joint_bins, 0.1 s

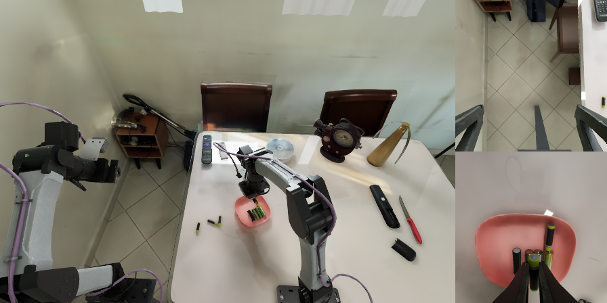R joints 27 117 91 -65 0 -1, 340 -134 77, 0 -2 -100, 47 -88 1, 9. L joints 13 74 90 -78 5 12, 277 356 305, 48 1 -88, -1 -100 -2, 90. Camera -109 -49 885, 64 2 -76, 4 -100 0

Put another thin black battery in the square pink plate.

127 128 126 131 127 127 11 128 128 128 128 128 128 255
